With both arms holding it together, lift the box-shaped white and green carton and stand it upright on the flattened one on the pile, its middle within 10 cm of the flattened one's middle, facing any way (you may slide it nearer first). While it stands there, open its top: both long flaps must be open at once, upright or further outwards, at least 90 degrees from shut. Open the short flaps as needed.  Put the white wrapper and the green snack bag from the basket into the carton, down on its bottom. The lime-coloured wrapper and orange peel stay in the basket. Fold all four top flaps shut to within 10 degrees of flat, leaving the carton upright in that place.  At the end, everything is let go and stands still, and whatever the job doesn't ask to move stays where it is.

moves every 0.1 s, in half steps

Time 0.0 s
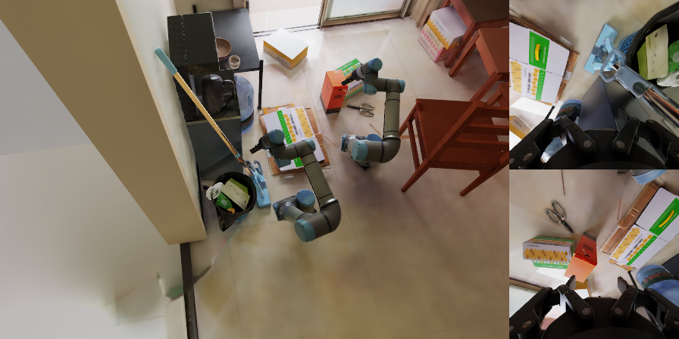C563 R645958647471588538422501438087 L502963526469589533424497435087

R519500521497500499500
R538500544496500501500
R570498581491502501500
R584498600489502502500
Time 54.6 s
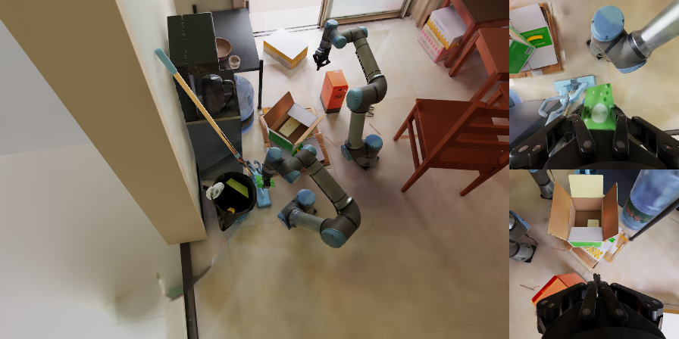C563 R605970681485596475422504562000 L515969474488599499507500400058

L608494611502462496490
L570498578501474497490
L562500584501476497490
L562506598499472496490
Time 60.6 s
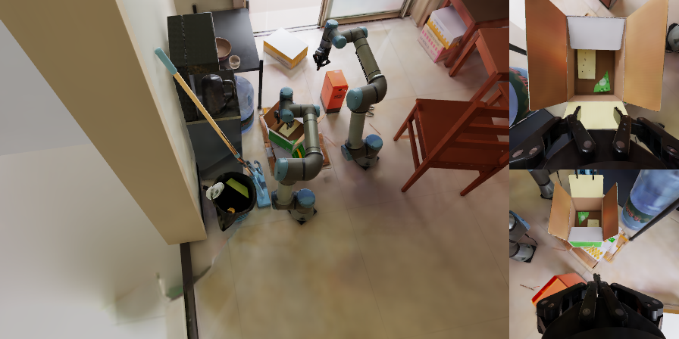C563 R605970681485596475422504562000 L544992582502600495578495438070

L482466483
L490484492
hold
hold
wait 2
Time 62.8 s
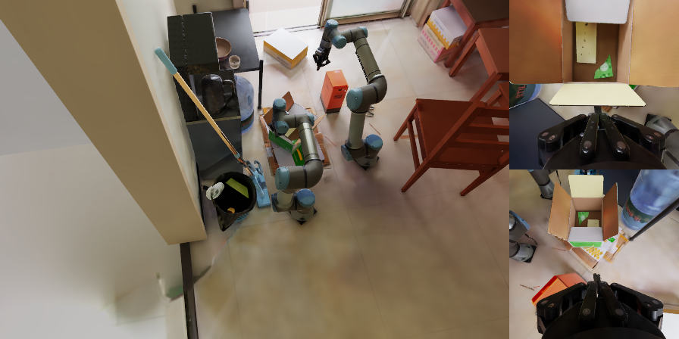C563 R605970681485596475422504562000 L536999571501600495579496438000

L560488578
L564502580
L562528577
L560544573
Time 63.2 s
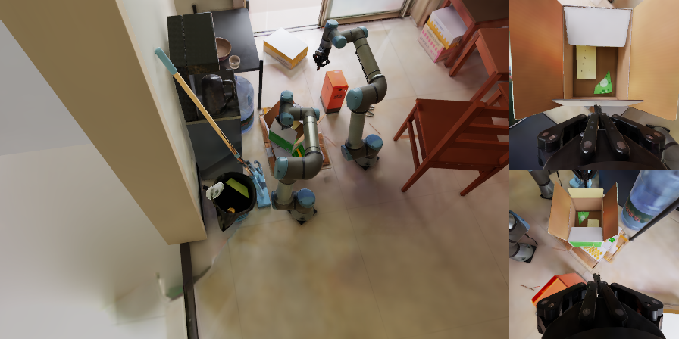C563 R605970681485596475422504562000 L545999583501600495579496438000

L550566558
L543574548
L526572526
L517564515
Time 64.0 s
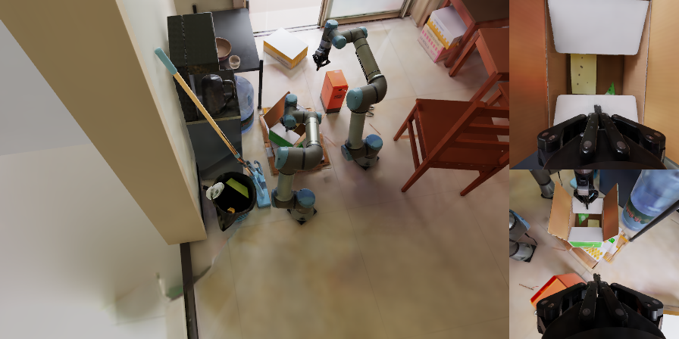C563 R604970681485596475421504561000 L554999592501600495578496438000

R417526456503452519500 L518412491499532503500
R397530445504444524500 L527400487503542501500
R379542435504432528500 L546406479509560499500
R376542435505432530500 L556416476513568498500
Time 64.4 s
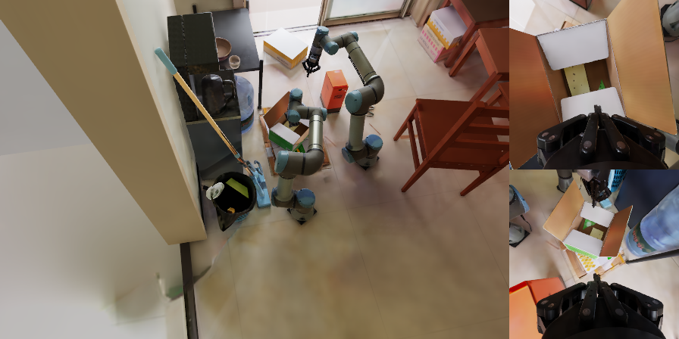C563 R585976670480593471404488527000 L559999590499600497556498417000

R375542433505428530500 L568430472519576497500
R375542433505430530500 L570434471519576497500
R375542433505430530500 L577450471523576499500
R374540434505430530500 L584462472527574504500
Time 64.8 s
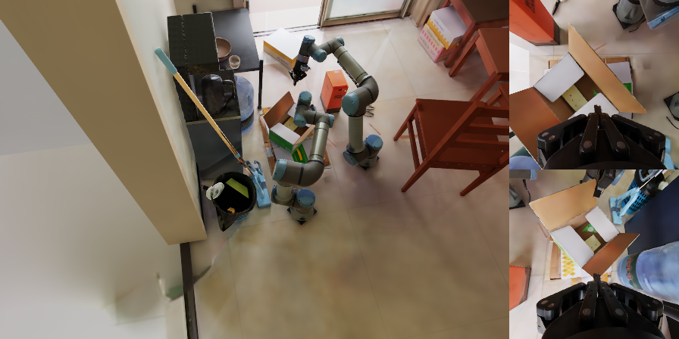C563 R562984658477590464406470483000 L572992585502599510512510401000

R376540435505430530500 L591484472533572507500
R375540433505428530500 L597492473537572509500
R383538438504434528500 L600502473537570509500
R391536442505438526500 L602500474538570511500
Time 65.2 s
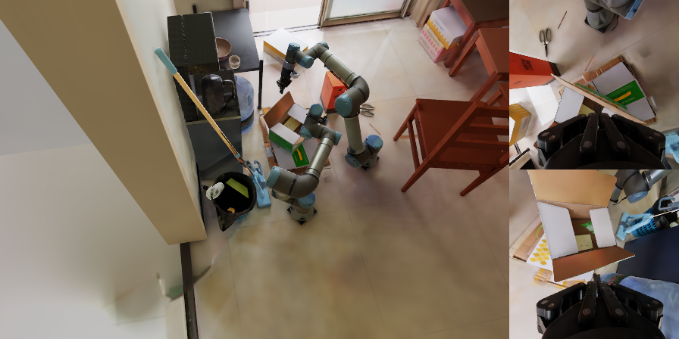C563 R541991647478587457429455446000 L590990580505595531467531411000

R419528457503454519500 L586502478532558508500
R439522465503466515500 L569502481526548507500
R470510484500484507500 L535502492512524504500
R485504491499492503500 L517502496507510503500
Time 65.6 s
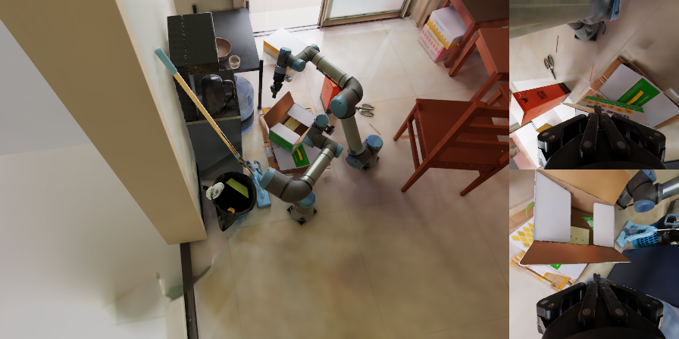C563 R531994641479586454444451433000 L600991577511590542445541427000

hold
hold
hold
hold
R503528498
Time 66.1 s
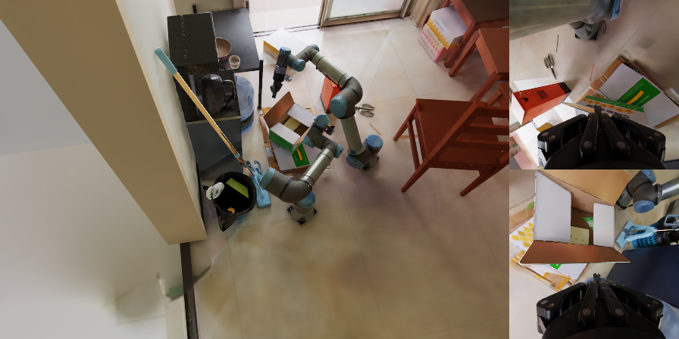C563 R531994642480586453445451433000 L600991577511590543445541427000

R507552496
R510568493501502502500
R513558494
R527530483 L498526501
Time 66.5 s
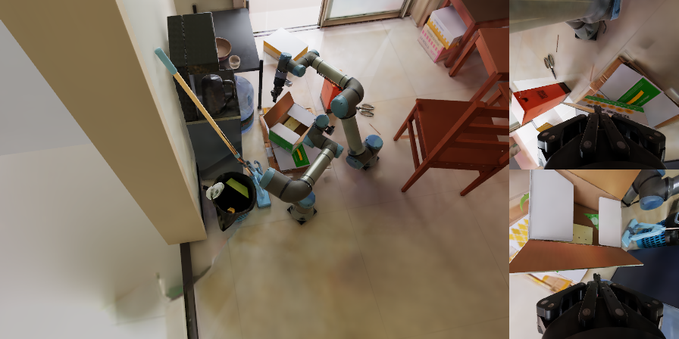C563 R533999640479586454445450433000 L601991577511590543445541427000

R537504473 L498552504
R555478460 L494568509
R562474455 L492562510
R570480447 L477534520
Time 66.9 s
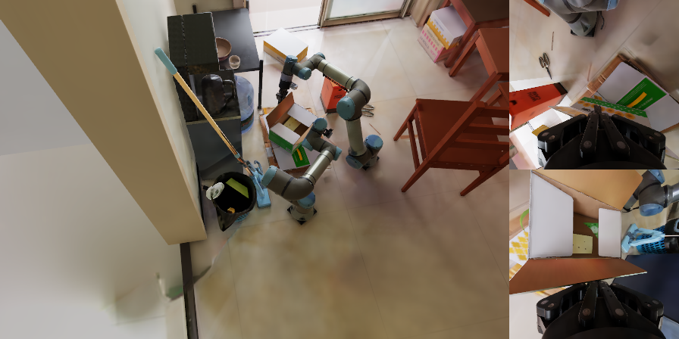C563 R542999633479586454445450433000 L599999578511590542445541427000

R572488446 L464512528499500498500
R573510443 L444488546
R571524444 L438480552
R563546450 L430484557
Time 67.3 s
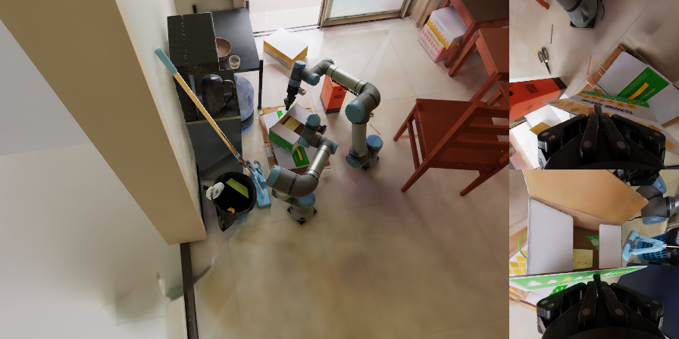C563 R553999624479586454445450433000 L591999585512590542445541427000

R555556457 L428494559
R540564469 L428516559
R529564479 L430528557
R515552490 L438550548
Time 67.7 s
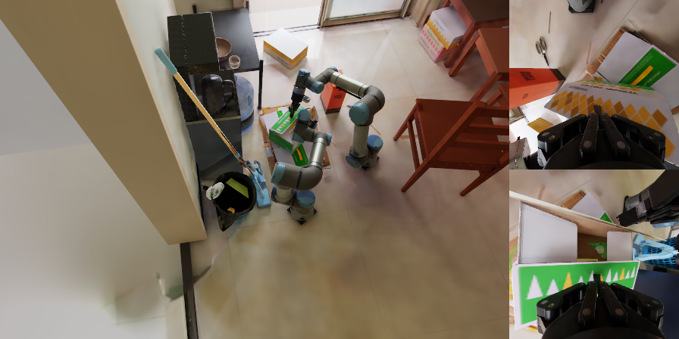C563 R561999617479586454445450433000 L577999596512590542445541427000

R508540495 L445560540
R503500512 L463570527
R504470528 L473570517
R513444549502502496500 L488556508
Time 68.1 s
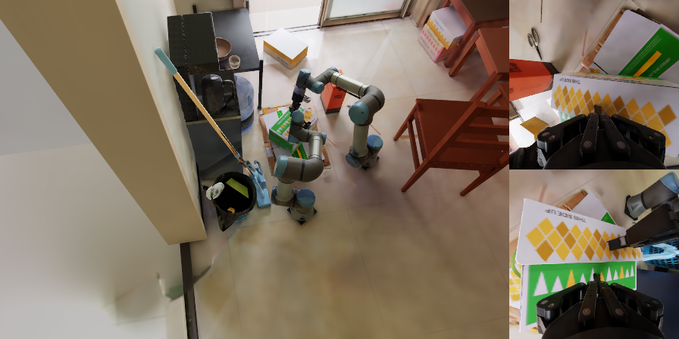C563 R562999619479586454444451433000 L571999601512590542445541427000

R518436560507504496500 L492544503
R532438572515508490500 L499508498
R541440578520510487500 L501480497
R556442593528514481500 L500468493
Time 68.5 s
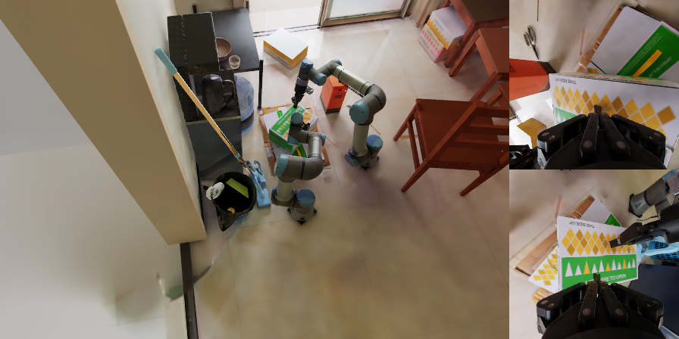C563 R568999632483591463438461432000 L571999600512590542445541427000

R563438604532518479500 L503462498
R565442603532518479500 L502478499
R558446593528516481500 L501486502
R542462568522512486500
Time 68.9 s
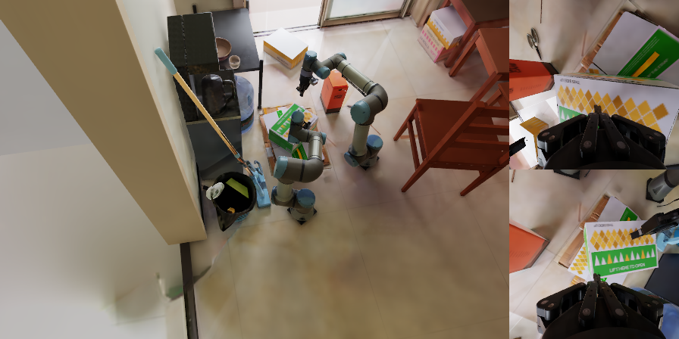C563 R579996649492598482428482433000 L571999600512590542445541427000

R531470551517510489500
R516484525508506495500
R508490512
hold
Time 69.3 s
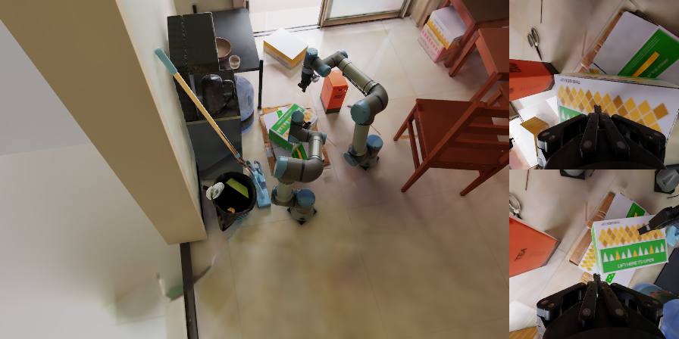C563 R582994654495599488425488435000 L571999600512590542445541427000

hold
hold
R509492511502502499540 L500470500500500500540
R516486521503502498540 L500442500500500500540
R526476536504504495540 L497420485497502502540
